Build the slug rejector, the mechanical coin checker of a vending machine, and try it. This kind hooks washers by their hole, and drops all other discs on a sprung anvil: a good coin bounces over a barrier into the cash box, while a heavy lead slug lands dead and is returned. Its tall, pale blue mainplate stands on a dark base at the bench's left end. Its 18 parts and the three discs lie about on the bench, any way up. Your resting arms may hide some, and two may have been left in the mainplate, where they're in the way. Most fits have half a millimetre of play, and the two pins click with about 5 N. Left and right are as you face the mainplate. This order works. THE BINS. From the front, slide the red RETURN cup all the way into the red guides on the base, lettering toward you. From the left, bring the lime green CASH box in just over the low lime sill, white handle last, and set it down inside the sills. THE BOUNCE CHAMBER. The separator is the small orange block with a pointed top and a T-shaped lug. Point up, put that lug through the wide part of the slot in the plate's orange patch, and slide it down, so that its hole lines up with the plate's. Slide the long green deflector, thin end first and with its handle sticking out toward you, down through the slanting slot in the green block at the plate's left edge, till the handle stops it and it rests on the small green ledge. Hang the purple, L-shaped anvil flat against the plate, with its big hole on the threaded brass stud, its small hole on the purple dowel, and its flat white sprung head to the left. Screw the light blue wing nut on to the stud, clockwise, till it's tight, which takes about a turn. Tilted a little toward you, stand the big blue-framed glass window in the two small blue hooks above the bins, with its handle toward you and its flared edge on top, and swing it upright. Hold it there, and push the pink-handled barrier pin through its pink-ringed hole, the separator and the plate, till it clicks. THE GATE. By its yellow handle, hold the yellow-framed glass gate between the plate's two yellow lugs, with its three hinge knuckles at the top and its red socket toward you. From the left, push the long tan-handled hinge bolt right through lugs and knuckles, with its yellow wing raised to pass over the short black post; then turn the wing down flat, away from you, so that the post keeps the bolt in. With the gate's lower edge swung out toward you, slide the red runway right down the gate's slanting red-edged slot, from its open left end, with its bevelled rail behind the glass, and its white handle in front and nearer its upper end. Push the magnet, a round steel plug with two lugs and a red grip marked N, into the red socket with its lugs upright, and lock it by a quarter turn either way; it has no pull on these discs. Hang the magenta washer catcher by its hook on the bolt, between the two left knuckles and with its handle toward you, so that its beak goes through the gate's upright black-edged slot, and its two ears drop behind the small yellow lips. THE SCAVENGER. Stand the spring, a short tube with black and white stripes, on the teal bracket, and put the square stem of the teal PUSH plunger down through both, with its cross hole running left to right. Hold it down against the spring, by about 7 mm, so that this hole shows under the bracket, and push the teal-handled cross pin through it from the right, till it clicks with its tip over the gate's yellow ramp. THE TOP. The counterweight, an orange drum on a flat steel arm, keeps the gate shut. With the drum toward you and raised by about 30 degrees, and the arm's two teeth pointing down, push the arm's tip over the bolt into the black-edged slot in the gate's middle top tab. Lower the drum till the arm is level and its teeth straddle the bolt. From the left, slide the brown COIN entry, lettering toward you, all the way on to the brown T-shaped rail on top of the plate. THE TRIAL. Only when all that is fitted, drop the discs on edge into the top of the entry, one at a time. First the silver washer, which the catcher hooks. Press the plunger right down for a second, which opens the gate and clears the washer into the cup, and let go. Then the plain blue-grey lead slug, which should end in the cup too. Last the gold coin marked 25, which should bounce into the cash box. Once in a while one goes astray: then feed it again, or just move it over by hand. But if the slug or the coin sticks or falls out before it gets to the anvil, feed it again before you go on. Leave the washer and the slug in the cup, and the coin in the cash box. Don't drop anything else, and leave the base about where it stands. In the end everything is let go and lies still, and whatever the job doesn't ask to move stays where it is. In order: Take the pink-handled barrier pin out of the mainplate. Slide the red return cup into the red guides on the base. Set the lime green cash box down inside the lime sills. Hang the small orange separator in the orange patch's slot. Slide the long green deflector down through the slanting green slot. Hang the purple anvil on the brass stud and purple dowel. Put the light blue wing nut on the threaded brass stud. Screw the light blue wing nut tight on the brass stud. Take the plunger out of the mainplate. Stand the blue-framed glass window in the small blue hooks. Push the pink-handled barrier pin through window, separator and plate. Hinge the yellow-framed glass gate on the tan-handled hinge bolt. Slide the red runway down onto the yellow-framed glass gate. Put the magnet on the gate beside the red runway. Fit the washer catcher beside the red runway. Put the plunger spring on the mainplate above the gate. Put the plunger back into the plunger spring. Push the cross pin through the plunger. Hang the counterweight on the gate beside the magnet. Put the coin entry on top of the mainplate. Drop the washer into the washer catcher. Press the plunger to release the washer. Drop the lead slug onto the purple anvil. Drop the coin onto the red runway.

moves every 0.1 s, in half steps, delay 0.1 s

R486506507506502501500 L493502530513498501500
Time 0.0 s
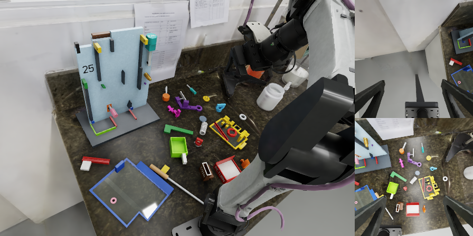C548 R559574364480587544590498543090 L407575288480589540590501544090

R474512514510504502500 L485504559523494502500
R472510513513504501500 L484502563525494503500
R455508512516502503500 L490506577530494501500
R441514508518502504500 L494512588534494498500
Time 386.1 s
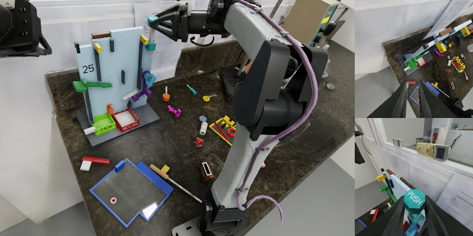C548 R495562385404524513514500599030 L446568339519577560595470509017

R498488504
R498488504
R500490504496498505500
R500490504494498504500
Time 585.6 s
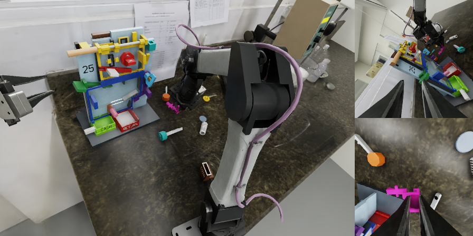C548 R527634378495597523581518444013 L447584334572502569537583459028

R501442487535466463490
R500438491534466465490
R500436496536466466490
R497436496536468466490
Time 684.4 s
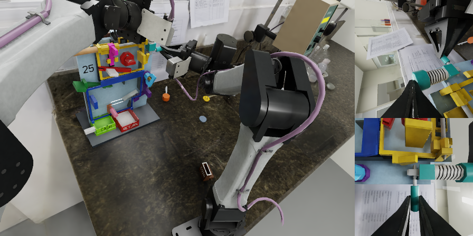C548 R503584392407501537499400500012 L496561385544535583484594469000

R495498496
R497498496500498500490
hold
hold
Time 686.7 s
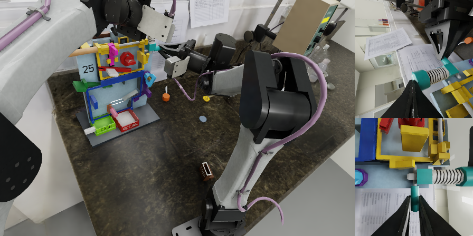C548 R502583391407501537499400500012 L496560385543538582483592466000

R480500482500492500490 L499458497510500498500
R476500476500490500490 L499458497510500498500
R476500476500490500490 L499458497510500498500
R478500476500490500490 L499458497511500496500
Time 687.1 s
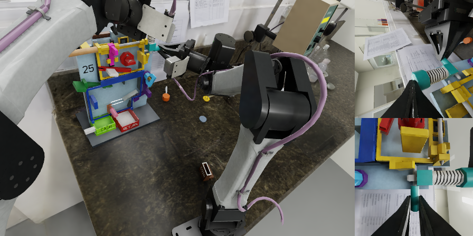C548 R502583391407501537499400501012 L496560385543539581483592465000

R480500477500490500490 L499458497511500496500
R482500478500492500490 L499460497511500496500
R482500478500492500490 L499460497511500496500
R482500478500490500490 L500460500511500496500
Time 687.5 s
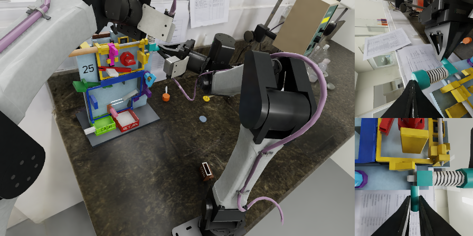C548 R502583390407501537499400501012 L496560385543539581483592464000

R482500478500490500490 L500462500511500496500
R481500480500490500490 L500466500511500496500
R483500481500490500490 L500480500507500499500
R483500481500490500490 L499484502505500498500
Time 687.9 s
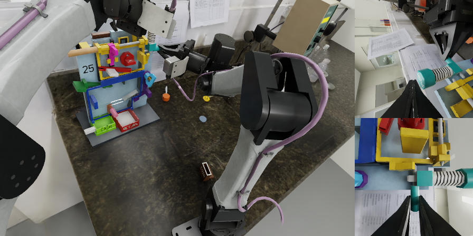C548 R502583390407501538499400501012 L496557385544537582483593467000

R483500481500490500490 L500486500
R483500481500488500490 L500488500
R483500481500488500490 L500488500
R481500480500488500490 L498492499
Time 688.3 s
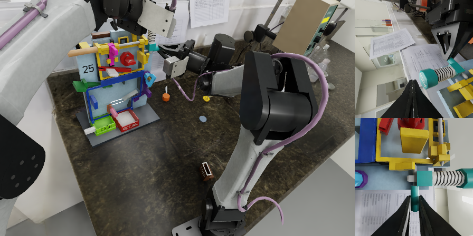C548 R502583390407501538499400501012 L496556385544536582484593468000

R483500481502488501490 L499494497
R483500481502488501490 L499496497
R483500481500488500490 L499496497
R483500481502488501490 L499496497
R483500481502488501490 L499498497
R483500481503488499490
R483500481503488499490
R483500481502488501490
R483500481502488501490
R483500481503488499490 L499496497
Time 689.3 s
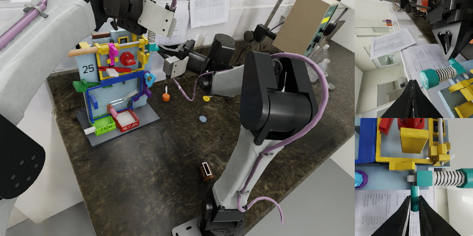C548 R502583390407501538499400501012 L496556385544536582484593468000

R481500480503488499490 L499494497
R483500481503488499490 L499494497
R483500481502488501490 L498496499
R483500481502488501490
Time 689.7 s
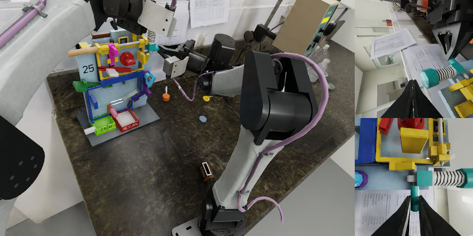C548 R502583390407501538499400501012 L496556385544535583484594469000

R483500481503488499490
R483500481503488499490
R492500489500494500530
R500498500500500500530
R501500503500502500522
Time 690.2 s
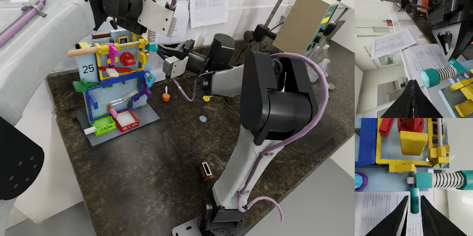C548 R499581388406500533500400499041 L496556385544535583484594469000

R518508517498510499500
R538510509497508501500
R555510499497506501500
R572508498494510504500
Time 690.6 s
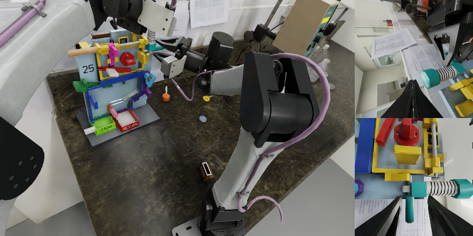C548 R500581386405499532500400499041 L496556385544535583484594469000

R583508506490518507500
R585512516482526514500
R585516522475530519500
R587522527468536525500
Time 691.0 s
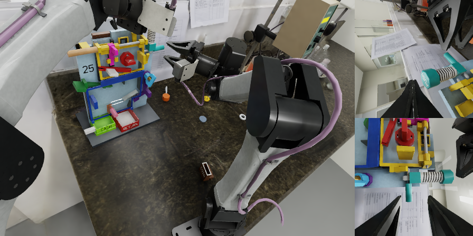C548 R511581384408496538506400505041 L496556385544535583484594469000

R589524531467540529500
R590530533463546531500
R590532538463548531500
R588534539462548533500
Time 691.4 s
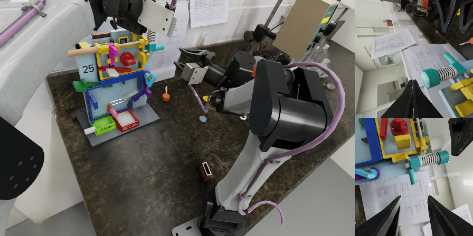C548 R519584385414493550518403518041 L496556385544535583484594469000

R588536539465550532500
R583542539462550533500
R583546539462552533500
R579550539462552533500
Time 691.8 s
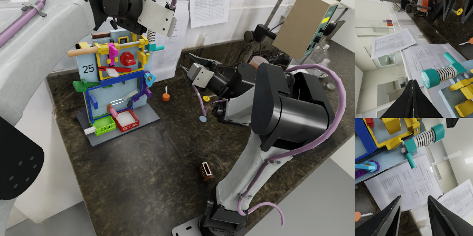C548 R525588387424492564535411530041 L496556385544535583484594469000

R580554537462552533500
R576556536462554533500
R572560534462554533500
R566564533461554532505
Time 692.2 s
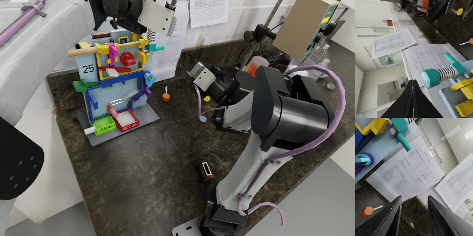C548 R531594389438494578553423536041 L496555385544535583484594469000

R561566531463552531505
R551572528461550531505
R549578527459552531500
R545586526459552531500
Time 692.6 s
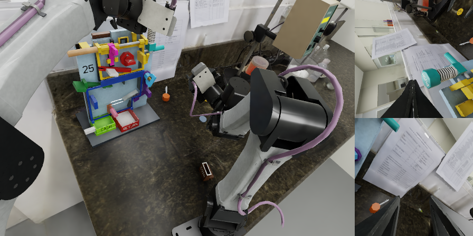C548 R533599391452498588569437536047 L496555385544535583484594469000

R542594524456552532500
R538602522454554532500
R537608520454554532500
R532612517453554529500
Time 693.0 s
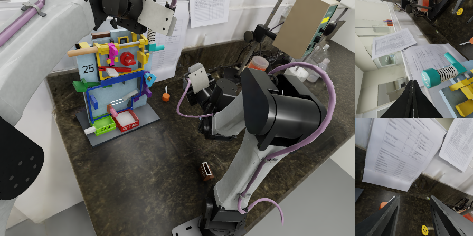C548 R532607393466507594583455533047 L496555385544535583484594469000

R531616514453554529500
R525616514454554527505
R520614514457554526505
R514608518459554525500
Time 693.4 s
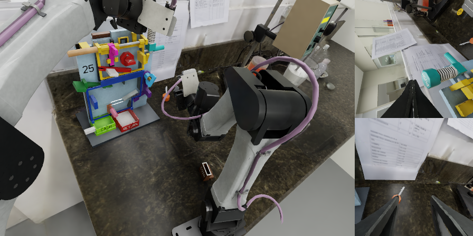C548 R527620393479523595593474527052 L496555385544535583484594469000

R510606516459554525500
R507602514461550522500
R508598511466546517500
R519586507471540511500
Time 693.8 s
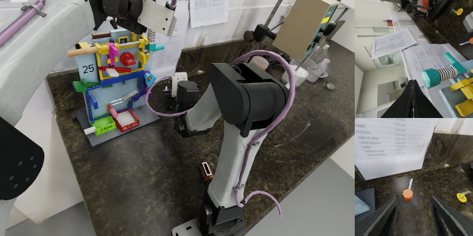C548 R520629396489535593598491516052 L496555385544535583484594469000

R522578504475536506500
R524568505479532503500
R522562506481528502500
R522558506483524499500
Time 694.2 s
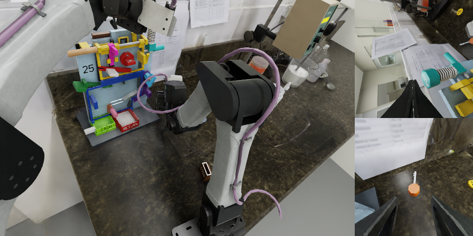C548 R517636396494543590600500507052 L496555385544535583484594469000

R524552505486520496500
R523548507489518495500
R522544506490516493500
R521542508490516493500
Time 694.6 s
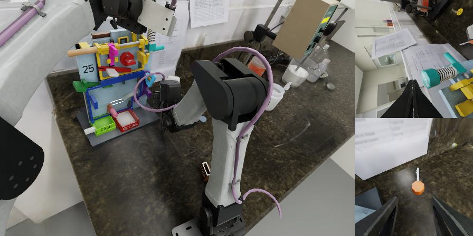C548 R515638396495545589600502505052 L496555385544535583484594469000

R518540508493514492500
R525540507493514492500
R531540505492514489500
R536538504492514489500
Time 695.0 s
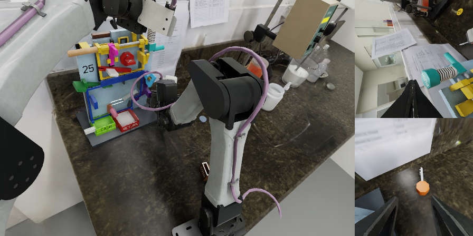C548 R513638397494546589600503504052 L496555385544535583484594469000

R535534505493514490500
R535534505494514489500
R535534505494514489500
R531530504495512491500
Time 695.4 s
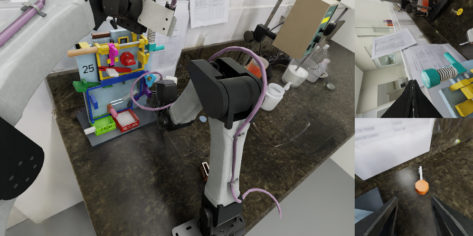C548 R514641397497547588600502502052 L496555385544535583484594469000

R523518502496508494500
R514504502
R510498502
R505498503
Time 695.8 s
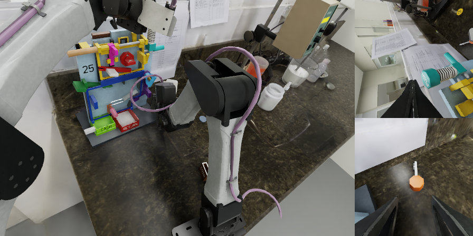C548 R516643397501549587600499499052 L496555385544535583484594469000

hold
hold
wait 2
R496508518502496501500
R496514531502494501500
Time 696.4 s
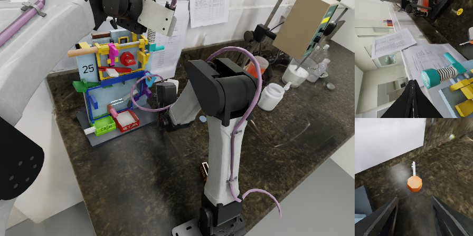C548 R517643398502549587600499498052 L496555385544535583484594469000

R496518536502492501500
R495518531501492503500
R493514525503492504500
R491510524503494504500
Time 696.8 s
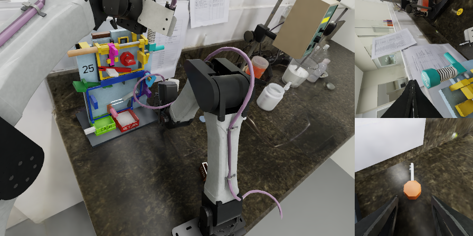C548 R518646403501549587600499499052 L496555385544535583484594469000

R491510520504494502500
R492506516
R493506514
R493506514
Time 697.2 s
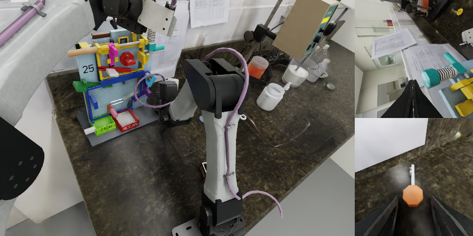C548 R518648406501549587600499500052 L496555385544535583484594469000

R494506517502498501500
R494504513
R494502508
R496504500
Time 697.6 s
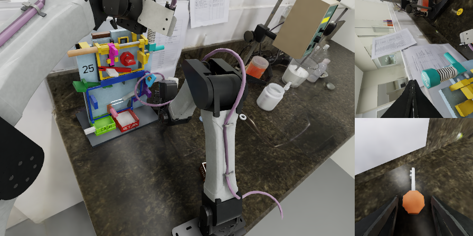C548 R517648408501548588600499500052 L496555385544535583484594469000

R496508498
R496508498
R496508498
R496506498
R496502500
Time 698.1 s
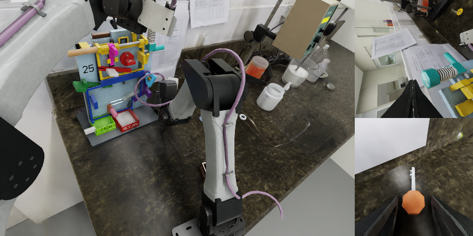C548 R518649408501548588600499500052 L496555385544535583484594469000

hold
hold
R498500499501498503460
R498500499499500502460
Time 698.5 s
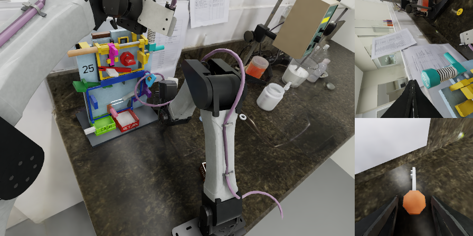C548 R517649408500548588600500501033 L496555385544535583484594469000

R500502500500500500468
R501502498500500500471
R501502498500500500471
R501502498500500500471
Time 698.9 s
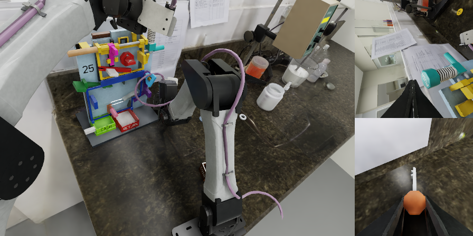C548 R517649408499548588600500501030 L496555385544535583484594469000

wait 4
R502492496498500499490 L494482484504500497500
R503480495495500497490 L488466470507500494500
R506468492495498496490 L478450463508502484500
R509456491495498496490 L470412460513502473500
R513444491497494492490 L457390473518500457500
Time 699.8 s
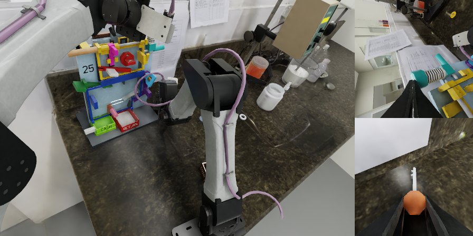C548 R517648407499551586600498502030 L495558382546537581487593465000

R517434492502494492490 L451396486518500447500
R523420493503490488490 L449414491514502442500
R528410493504486486490 L449426491512504442500
R535400486505482480490 L449426483512508442500
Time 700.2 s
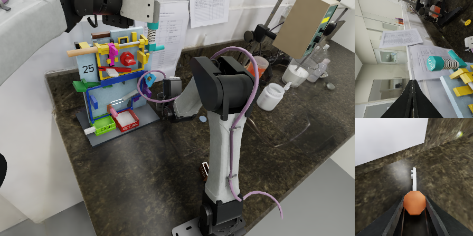C548 R521645404499555583600492506030 L486551384551523583511594467000

R541394477503476475490 L449420472514510442500
R528414482503480479490 L466416469518510457500
R525414481502478477490 L469414461518512462500
R522416473500476471490 L468420454518514462500
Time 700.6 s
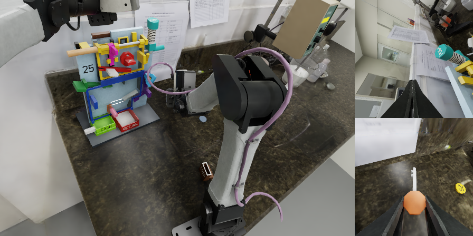C548 R528634400498557582597480516030 L477548383557509582534588467000

R523418471499478473490 L469432452513512467500
R523404469503478470490 L456440448512514466500
R520398467504476469490 L450444441511514463500
R514414471504478473490 L460448444510514469500
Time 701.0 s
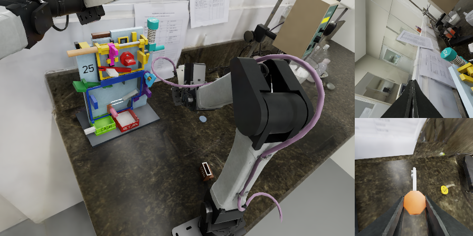C548 R532625396498559580591469525030 L470547380561500580545582465000

R508410468503476470490 L458452434510516469500
R504408464500474467490 L456456424510518469500
R499396460500472462490 L454468410505520469500
R494378462503470460490 L451470406505520471500
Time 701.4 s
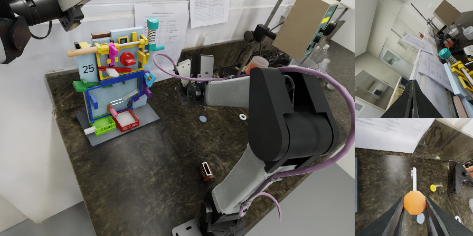C548 R534617389498563577582456538030 L462549373564492576556573460000

R486376465506468459490 L462474403506522474500
R481386460504468458490 L471478398507524477500
R485416466502476468490 L485474418508520484500
R489422466501480470490 L486480416505518489500
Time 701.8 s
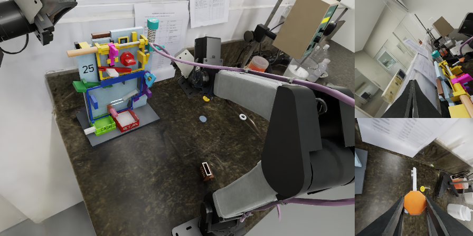C548 R531603385497564577565443550030 L454552362570486570561563452000

R492418465504480469490 L487486410502518490500
R490414469506482472490 L486494412502514492500
R488402468509480471490 L484502411499514493500
R489398466507478470490 L489508411496514494500
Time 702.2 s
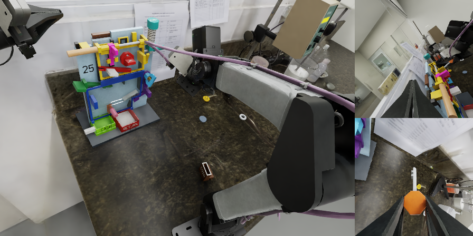C548 R529596380498567574549436559030 L450555351574484565561557445000

R491408467506480472490 L492510417496512494500
R491404463505478469490 L491514416495512496500
R490402456505478465490 L492520414493510497500
R494414462506482472490 L497512430496508498500
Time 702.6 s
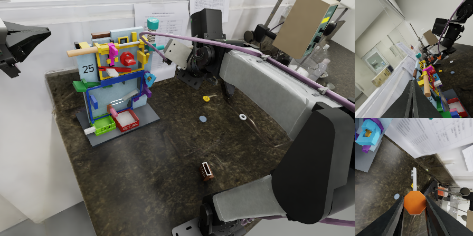C548 R527588377499568573533431565030 L447561342577485562560552439000

R494408457507480470490 L496512438496504498500
R497406454505480465490 L495516445495502497500
R489396448505476460490 L494512455
R485392447504474458490 L497500468
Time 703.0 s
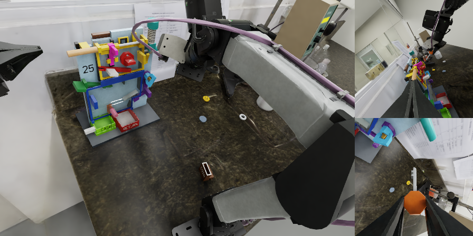C548 R523578372500568573514428568030 L445566335578487562559547435000

R484404444501476456490 L505486480
R483418446498478453490 L506486483
R474432446496478452490 L505486485
R468438445497478450490 L504488486
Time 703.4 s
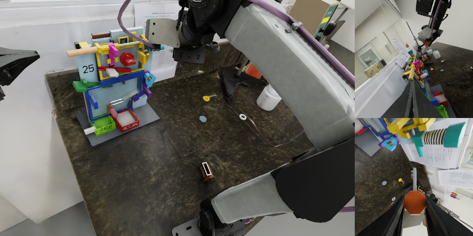C548 R516565366502568573489427568030 L446566334578487561559548434000

R486454458499488464490 L502488490
R485458462500490467490 L500494496
R477458465502490468490
R472456469505490471490 L496502503
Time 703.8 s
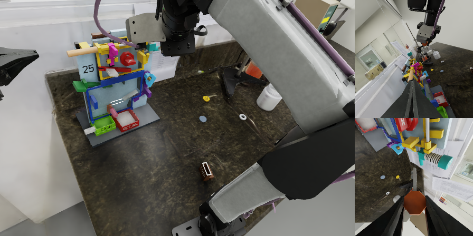C548 R508560361506569572470433568030 L447564332578487561558549435000

R458460472504488478490 L496500503
R463464476506492478490 L496498503
R465464481506494483490 L496500503
R468474487508496488490
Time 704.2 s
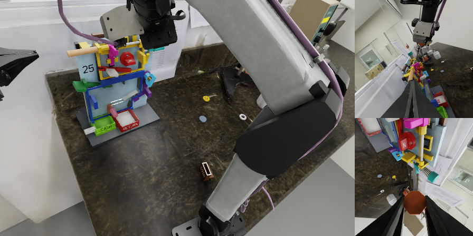C548 R495557359505569572457436564030 L446564332578486561559549436000

R480482495508500493490
R487482500510500498490
R488478501511502501490
R496474498511502501490
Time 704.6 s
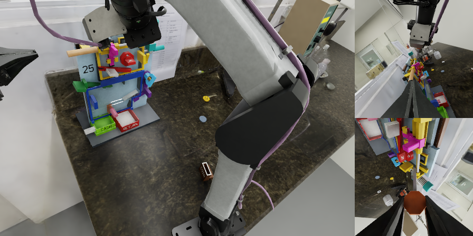C548 R490559359505570572453438563030 L446564332578486562560548436000

R499476502511502501490
R503480504510504502490
R504484506510504502490
R501488507509504500490
